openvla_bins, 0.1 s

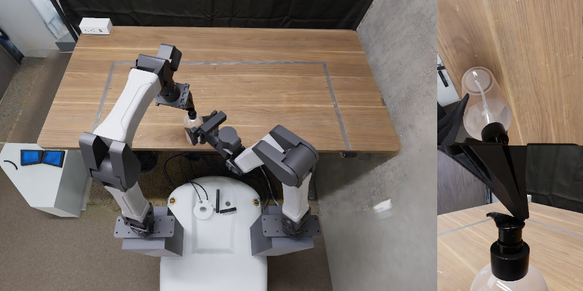R -93 -78 904, -70 -63 33, 71 -62 34, 65. L -90 -133 813, 12 18 98, 24 -96 15, 0. Camera 868, 2 -46 -89

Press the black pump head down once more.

128 128 128 128 128 128 83 130 120 120 139 132 126 0
